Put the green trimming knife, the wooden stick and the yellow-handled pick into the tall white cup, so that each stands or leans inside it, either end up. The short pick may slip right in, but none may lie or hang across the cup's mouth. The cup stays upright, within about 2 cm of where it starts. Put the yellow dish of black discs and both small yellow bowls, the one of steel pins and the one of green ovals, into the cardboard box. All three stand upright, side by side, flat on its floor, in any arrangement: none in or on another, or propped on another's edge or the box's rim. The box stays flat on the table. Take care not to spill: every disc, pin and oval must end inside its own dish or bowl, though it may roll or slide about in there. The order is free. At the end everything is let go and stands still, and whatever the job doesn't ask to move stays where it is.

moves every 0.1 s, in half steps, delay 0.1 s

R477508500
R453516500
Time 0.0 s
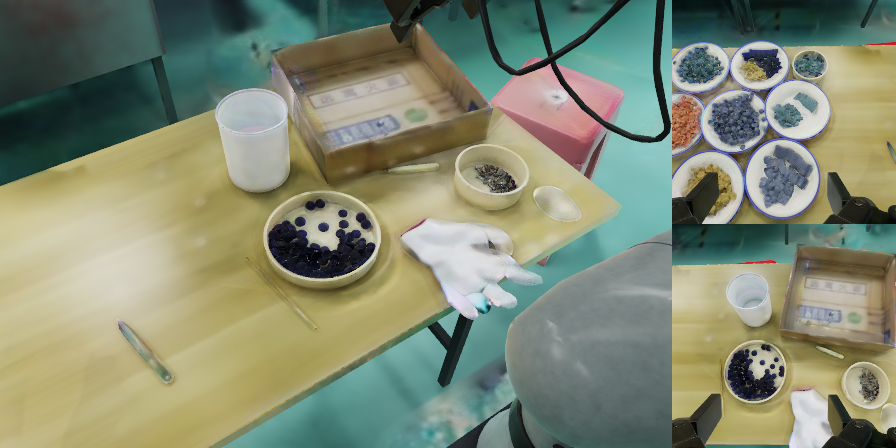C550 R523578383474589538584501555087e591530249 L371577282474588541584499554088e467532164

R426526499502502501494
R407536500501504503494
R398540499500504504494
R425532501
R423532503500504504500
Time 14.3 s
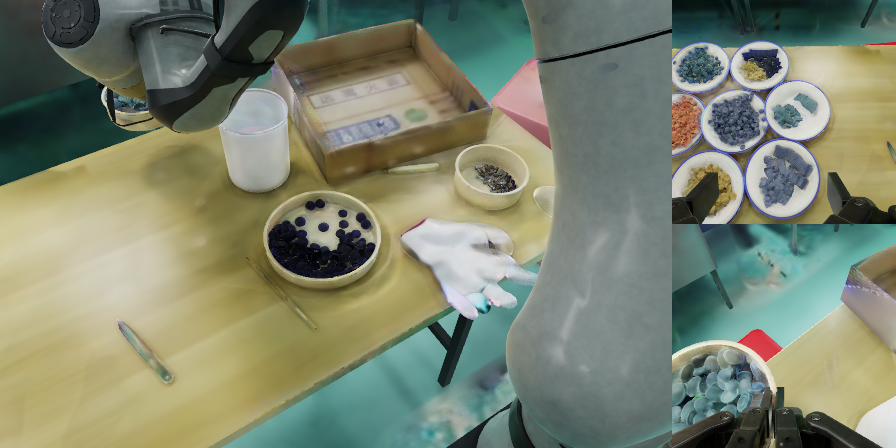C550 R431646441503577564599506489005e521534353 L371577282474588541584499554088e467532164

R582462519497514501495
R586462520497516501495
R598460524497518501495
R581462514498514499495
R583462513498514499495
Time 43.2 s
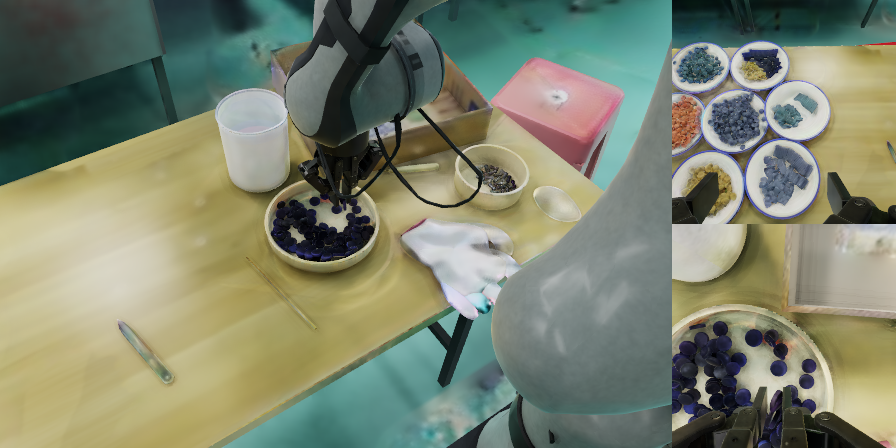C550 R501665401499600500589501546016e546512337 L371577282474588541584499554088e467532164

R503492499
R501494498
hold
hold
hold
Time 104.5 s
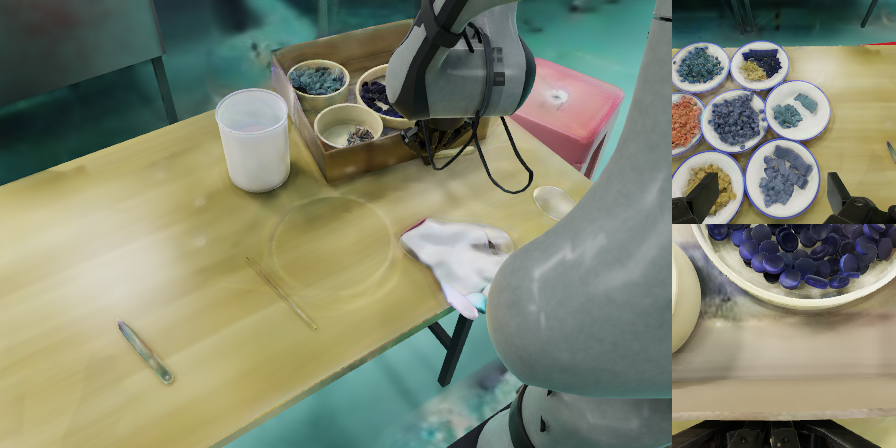C550 R539674436494598516593500538000e557521354 L371577282474588541584499554088e467532164

R521500515
R521500515
R519500514
R519500514501494503500
R518500516501494503500
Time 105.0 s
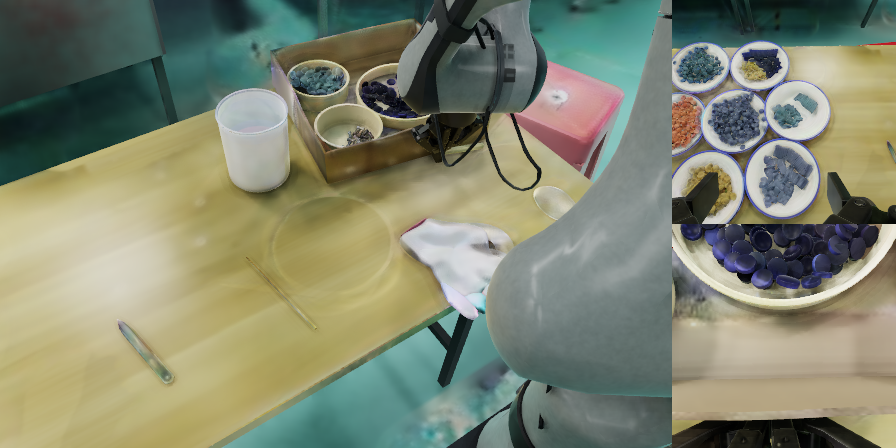C550 R544674437494598516593499538000e559522355 L371577282474588541584499554088e467532164

R520500517501494503500
R520500517501494503500
R520500517501494503500
R520500517501494503500
R518500516501494503500
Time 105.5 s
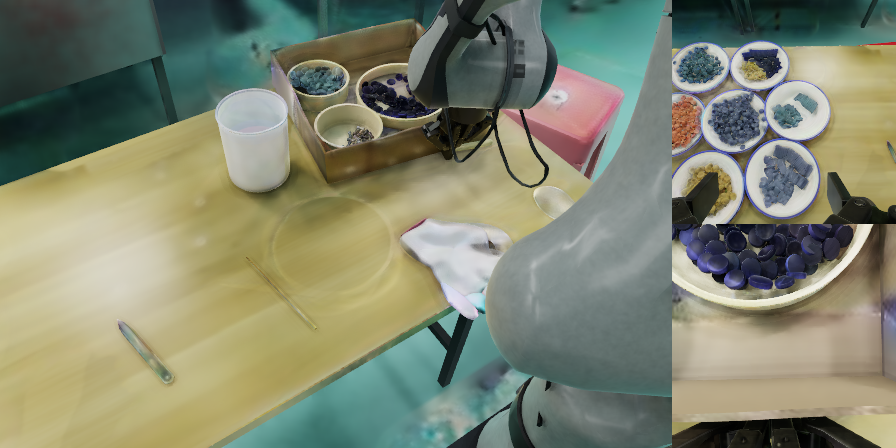C550 R549674440494599516593499537000e561523355 L371577282474588541584499554088e467532164

R518500516501494503500
R518500516501494503500
R520500517502494504500
R520498517502494504500
R520498517502494504500
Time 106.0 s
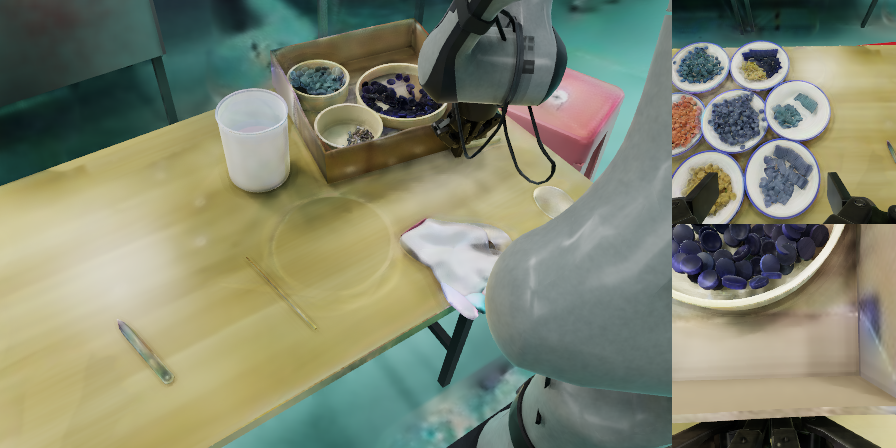C550 R553674441494599516593499537000e563523356 L371577282474588541584499554088e467532164

R520498517501494503500
R520500517501492503500
R518500516501492503500
R520500517502494504500
R520500517502494504500
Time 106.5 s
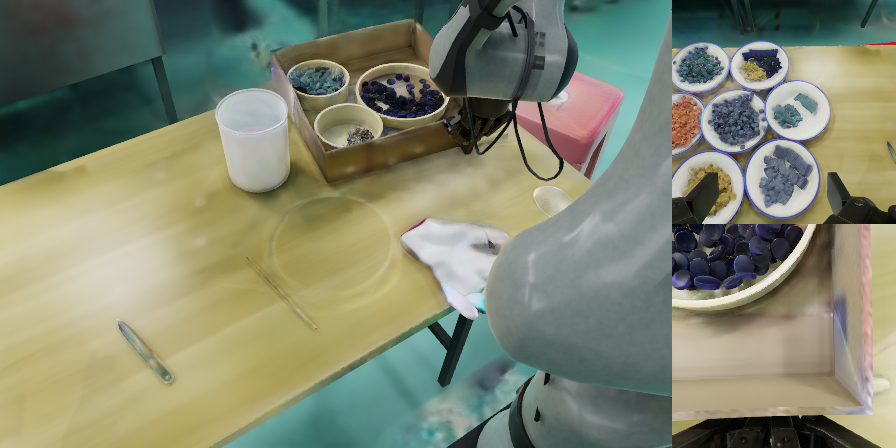C550 R558674443495599516593499538000e565524357 L371577282474588541584499554088e467532164

R517476503502492504500
R513452489502488504500
R512438484508474507500
R512424479513460510500
R518422478516450512514
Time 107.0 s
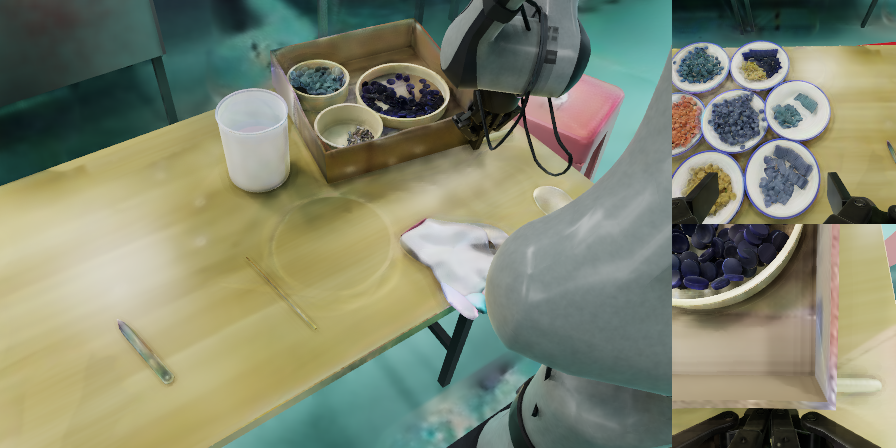C550 R561671445492598517590500543000e569523355 L371577282474588541584499554088e467532164

R523426477516448512505
R526434483516446512508
R525440489517446515500
R523446497516446517500
R524450507516446517500
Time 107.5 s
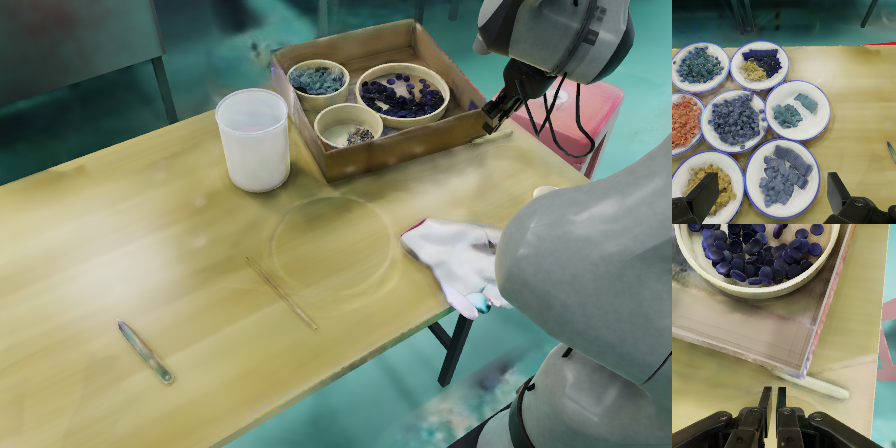C550 R567662444479596521571501570008e581520348 L371577282474588541584499554088e467532164

R524456519515448518505
R522462530515448521505
R517474538515446525507
R516482543513446529500
R518494548514446532505
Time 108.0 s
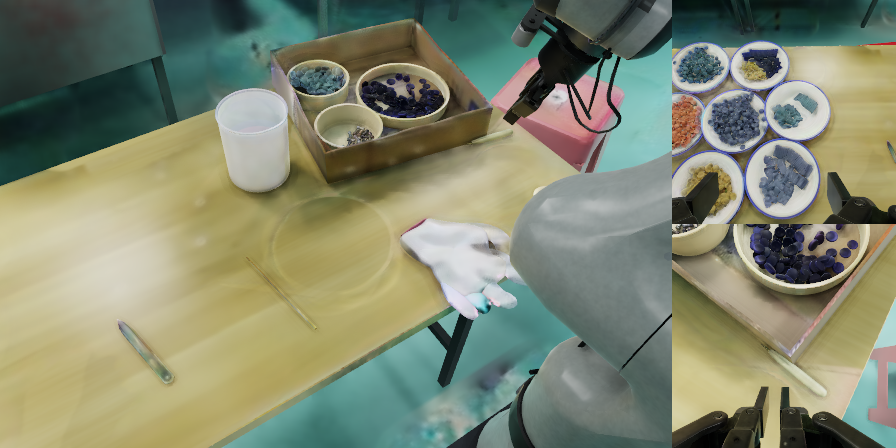C550 R574656445466593515544501590014e592522343 L371577282474588541584499554088e467532164

R519500549514446532500
R521508550513446529505e578590538
R521512550513446529500
R519518549510446530505
R520522547508446529500
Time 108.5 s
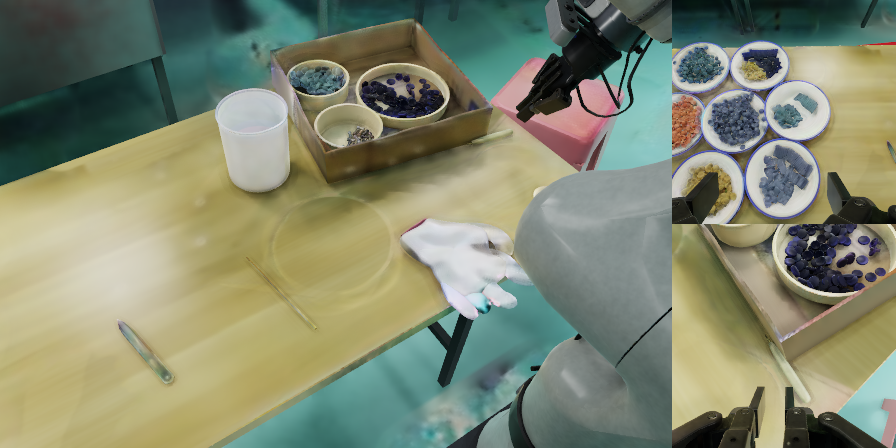C550 R580657449449586503512504599020e604534349 L371577282474588541584499554088e467532164

R517528545508448529505
R511530544508452526500
R501526540507460523500
R497520536507470519500
R495514532510476515500
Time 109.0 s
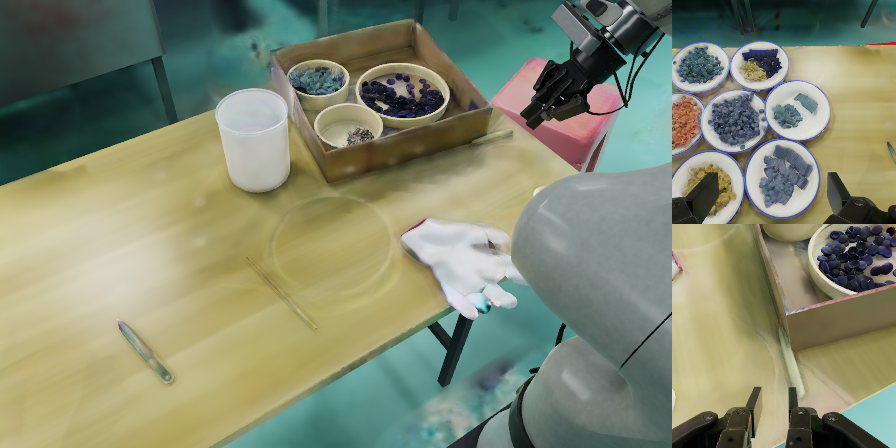C550 R584663451441580487485506599025e610551357 L371577282474588541584499554088e467532164

R495508527509478512500
R495504523509480512500
R495504520509480512500
R494502522509482512500
R492498521509488512500
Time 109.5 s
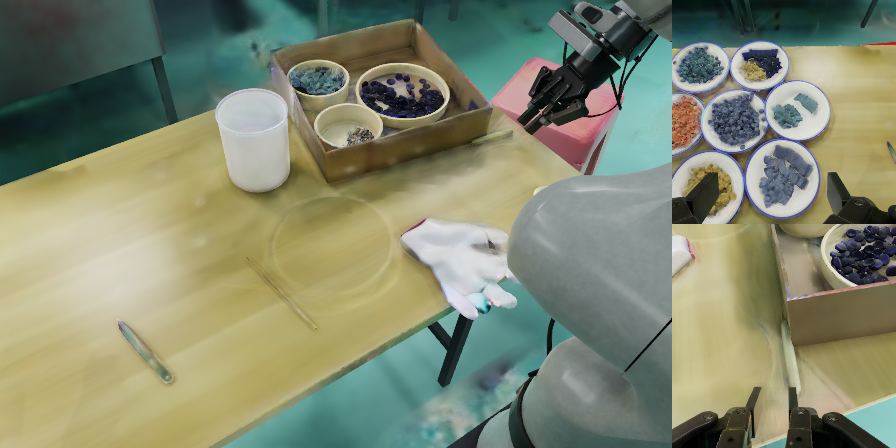C550 R585668453439576478473506596025e609561362 L371577282474588541584499554088e467532164

R492494521510492511500
R493490519511494509500
R493486515509494508500
R492484514509494508500
R492484514509494508500
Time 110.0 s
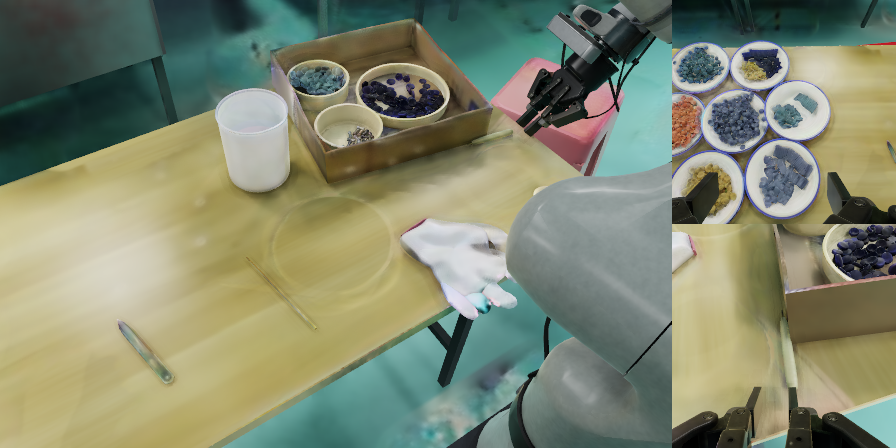C550 R585669454439576477471505596025e609565364 L371577282474588541584499554088e467532164

R490486513509494508500
R489490510506498506500
R489492507503500507500
R490494505
R493496503
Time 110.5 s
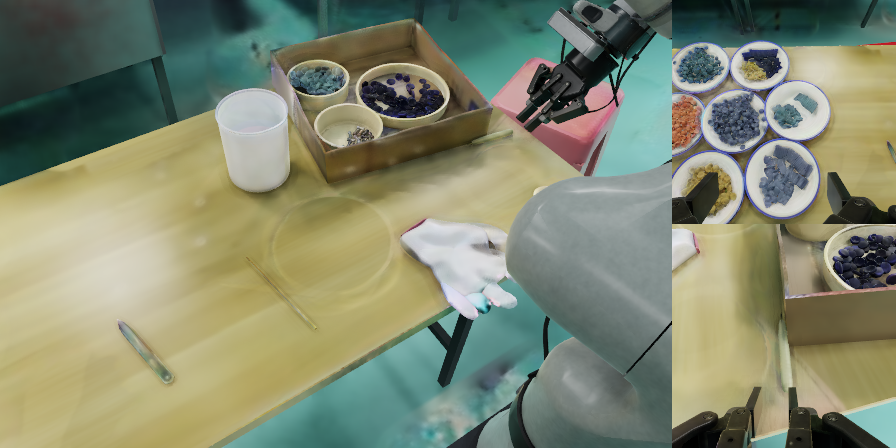C550 R585668455438576478468501595025e608565364 L371577282474588541584499554088e467532164

R495498501
hold
hold
hold
hold
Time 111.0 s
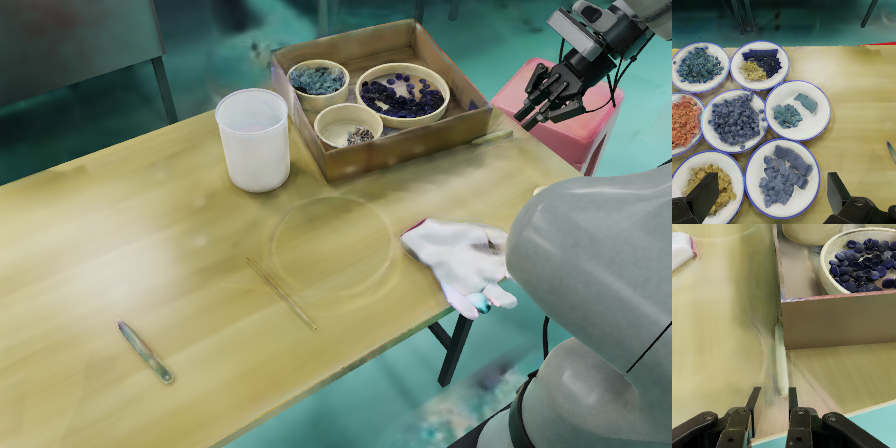C550 R584668455437574478468501595025e609565364 L371577282474588541584499554088e467532164

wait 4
R493500496500498500500
R489502495500496500500
R486502496
R483504494501494498500
R479506492499494497500
R481508493499494497500
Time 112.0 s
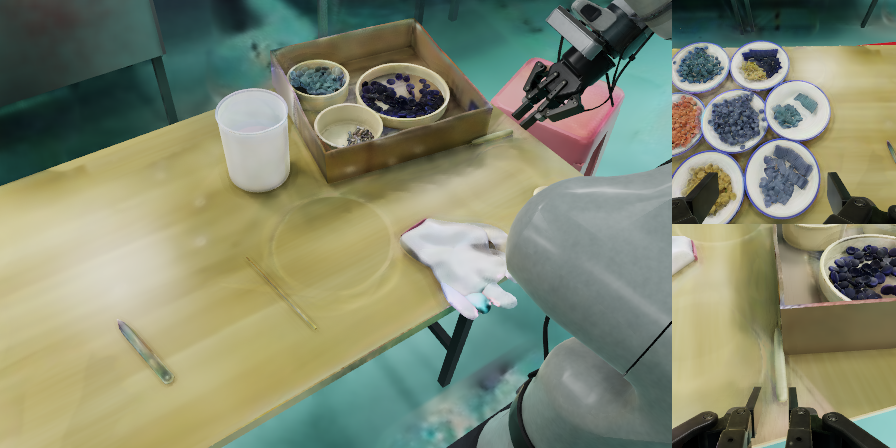C550 R582667455436574478467500594025e609565364 L371577282474588541584499554088e467532164

R481508493499492497500
R482510491500492496500
R484510492500492496500
R482510491499492495500
R482510491499492495500
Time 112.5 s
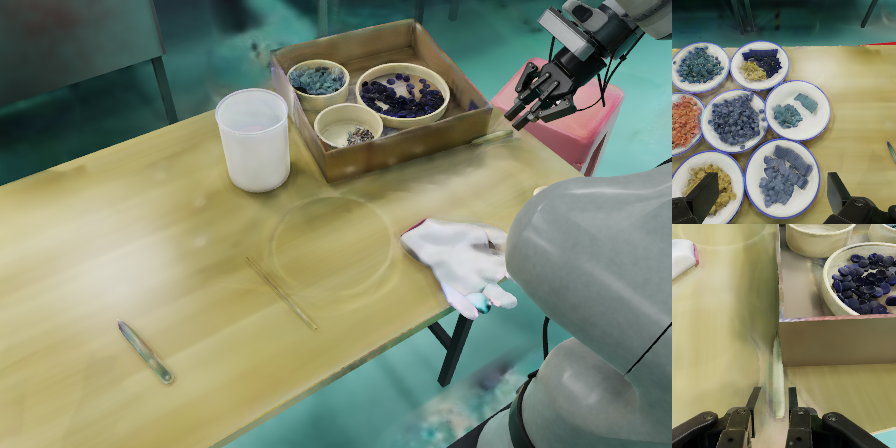C550 R579667455436573476464499593025e608565365 L371577282474588541584499554088e467532164

R485510491499492495500
R485512491500492493500
R486512489500492493500
R489512491500492493500
R494518491500494493500
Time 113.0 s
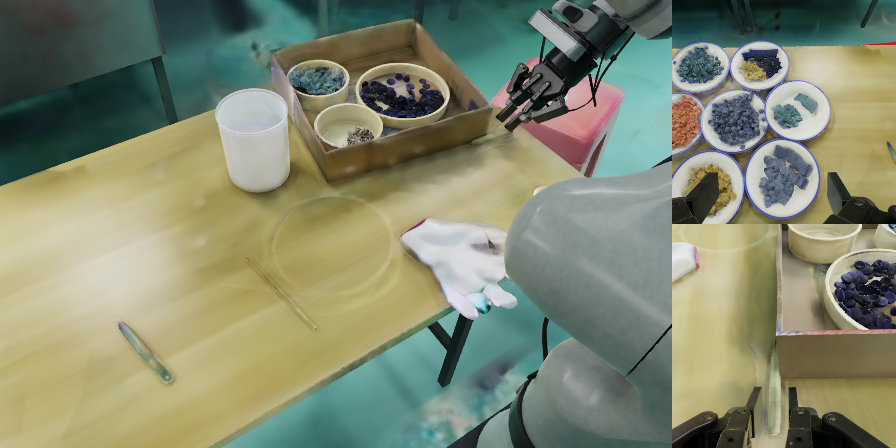C550 R575667454436572474462499592025e607565366 L371577282474588541584499554088e467532164

R500522493500494493500
R501526494500494493500
R505530496501496491500
R507532497501496491500
R508534498501496491500
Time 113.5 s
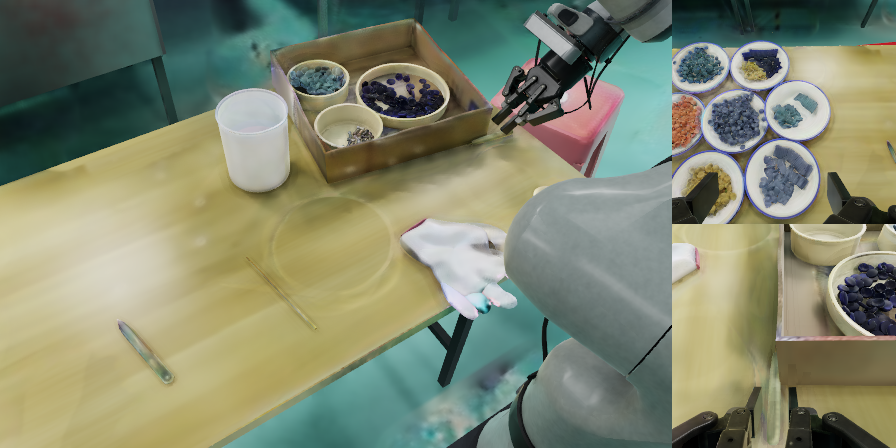C550 R573669453436572473461499592025e606566366 L371577282474588541584499554088e467532164

R510536499502496489500
R511538502502496489500
R512538503502496489500
R515538502502496489500
R517540503503496488500
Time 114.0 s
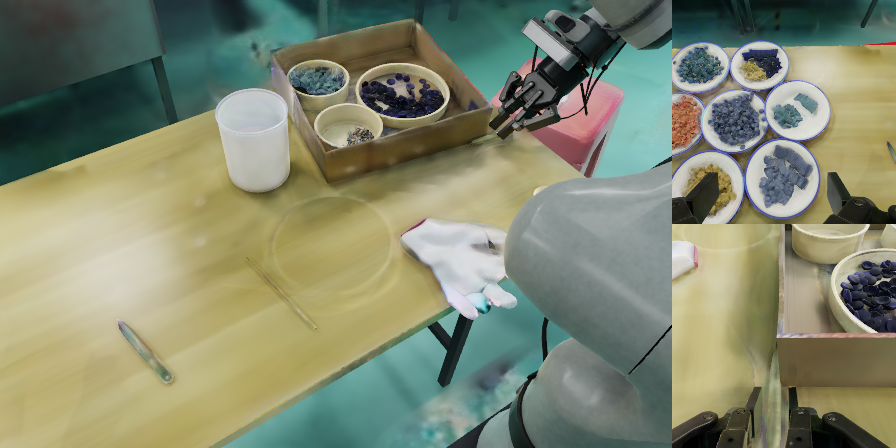C550 R572671453435571473460499592025e607568366 L371577282474588541584499554088e467532164

R517540506501496487500
R517540506501496487500
R517540506501496487500
R516542508503496488500
R516548505501496487500
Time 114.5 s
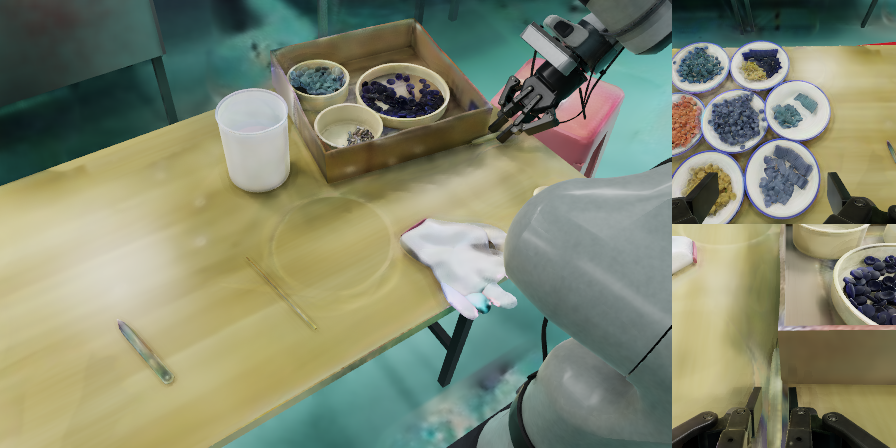C550 R572673453435571473460499592025e607569367 L371577282474588541584499554088e467532164

R500500500500500500500
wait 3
R501502498500500500474
R501502498500500500474
R500502500500500500475
R500502500500500500490
R500502500500500500491
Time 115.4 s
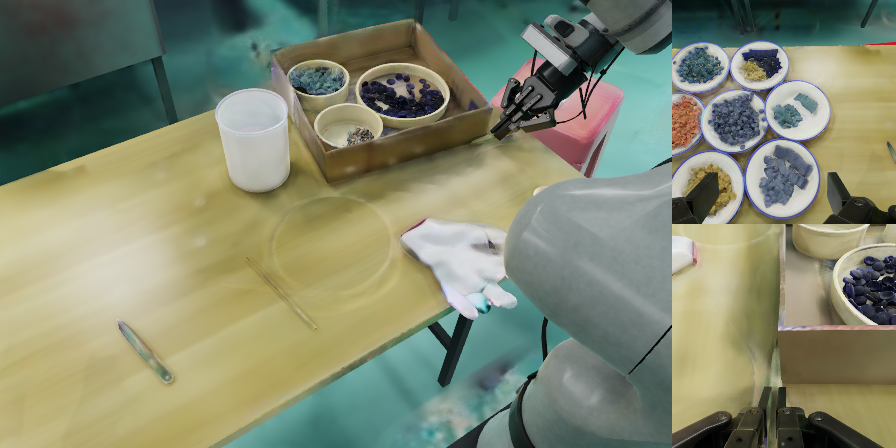C550 R572673453435571473460499592008e607568366 L371577282474588541584499554088e467532164

R500502500500500500491
R500502500500500500491
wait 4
R505478491
R510454483
R518424471
R525398459
R522414460
R516438463497498493492
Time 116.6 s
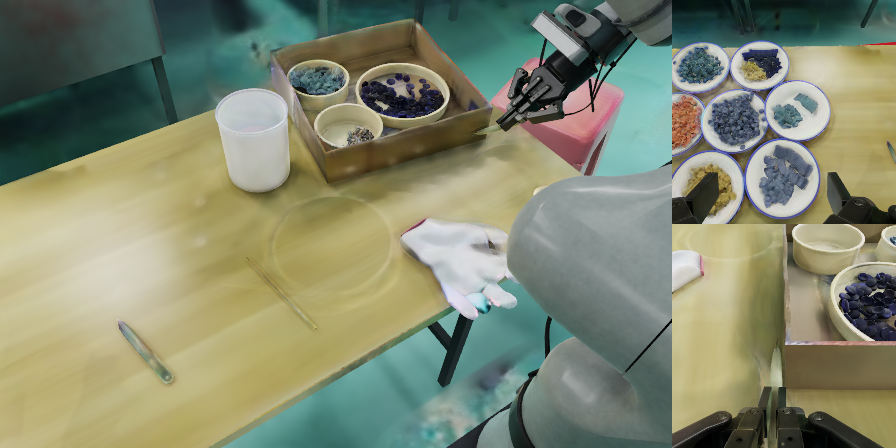C550 R574665452432569474461497592008e609566364 L371577282474588541584499554088e467532164

R504468470497498493491
R496486476497498493491
R495494481497500493491
R498494485
R503492490499502495491
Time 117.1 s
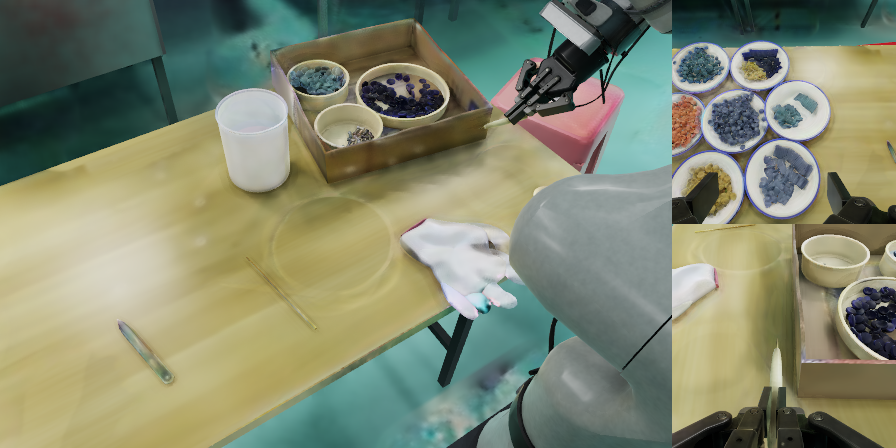C550 R575660449433569473460497592008e610561361 L371577282474588541584499554088e467532164

R507492492499502495491
R509496496
R505500499
hold
R498504503
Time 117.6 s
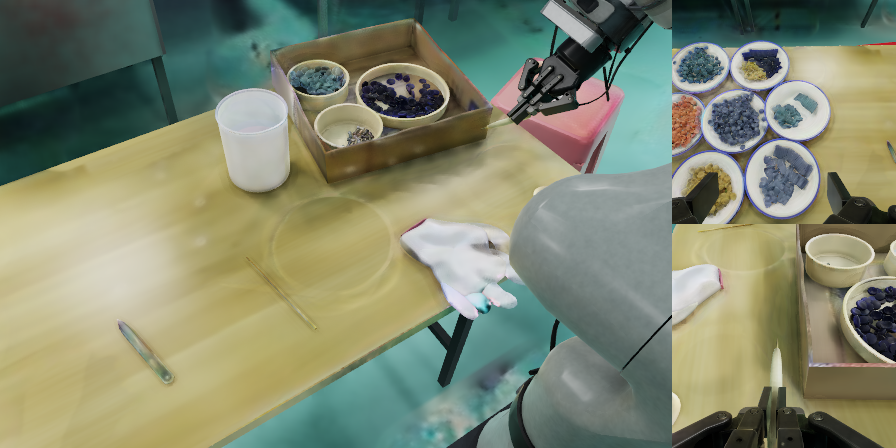C550 R576659447435571472460499592008e610557360 L371577282474588541584499554088e467532164

R497504505
R497502505
R497502505
R497502505
R497502505
R497502505
R497502505
R497502505
R500502504
R500502504
R501502505
R501502505
R501502505
R500502504
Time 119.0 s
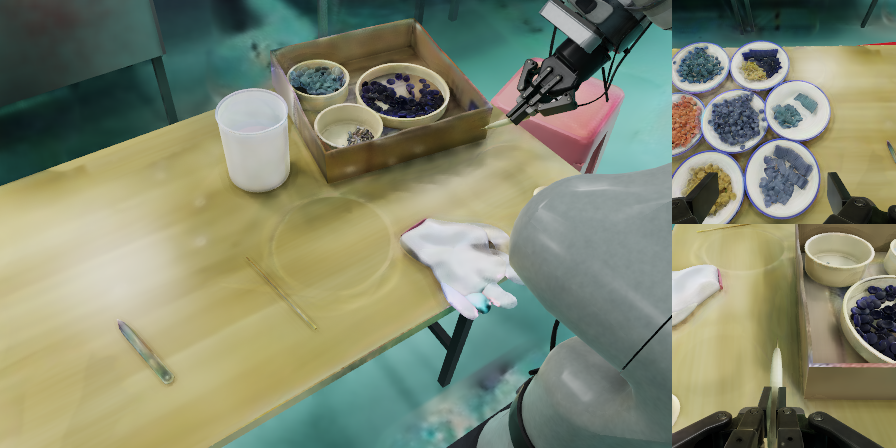C550 R576659447435571472460499592008e610557360 L371577282474588541584499554088e467532164

hold
hold
hold
hold
hold
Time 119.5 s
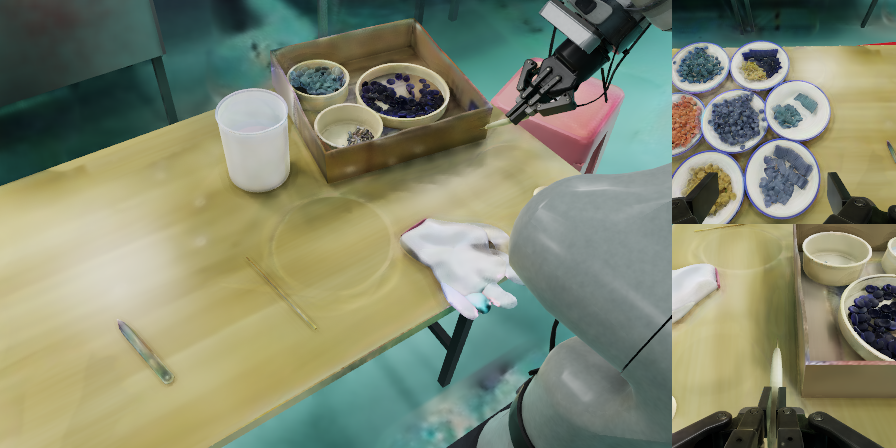C550 R576660448435571473461499592008e609557360 L371577282474588541584499554088e467532164

hold
R495474497503504495491
R487450494503508490491
R473410491507514481491
R462376474509520473491
R450356456508524463491
R442354434508526456491
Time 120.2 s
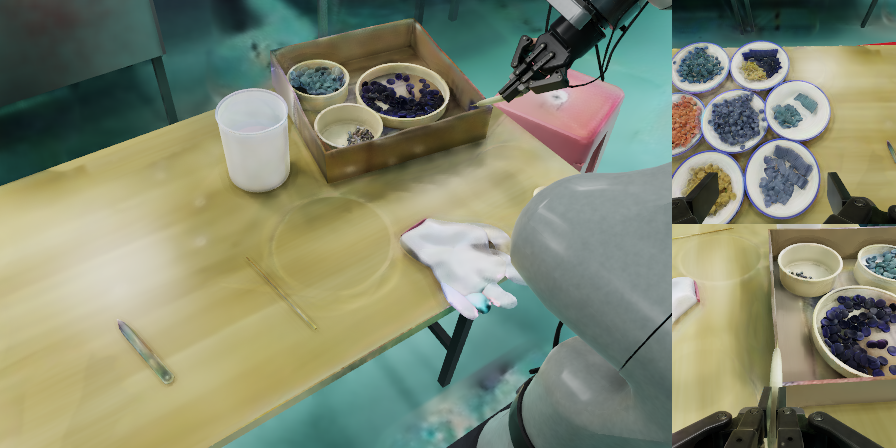C550 R570648453436574482469496595008e607548357 L371577282474588541584499554088e467532164

R429374417506528452491
R419396409503530448491
R425434408501528452491e340344389
R435462411501524456491
R446478423502522462491
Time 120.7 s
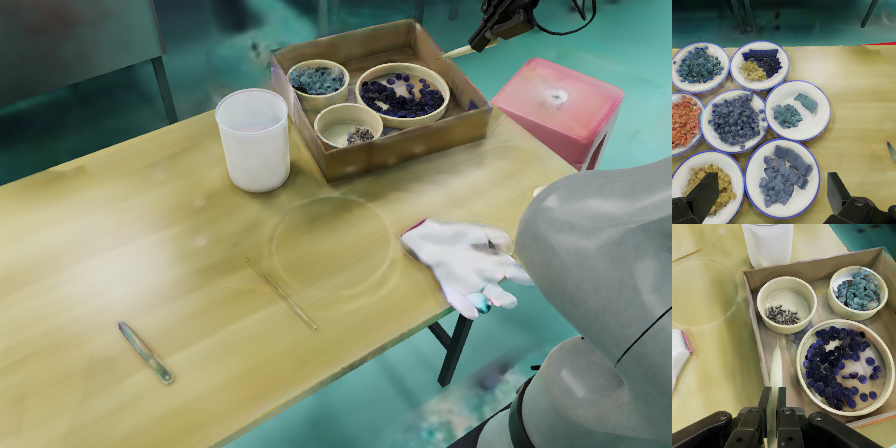C550 R553624449450586493483498599008e592521343 L371577282474588541584499554088e467532164

R472490441503518469491
R470490449503516472491
R464488452502518473491
R449482453503520472491
R464486459504516474491
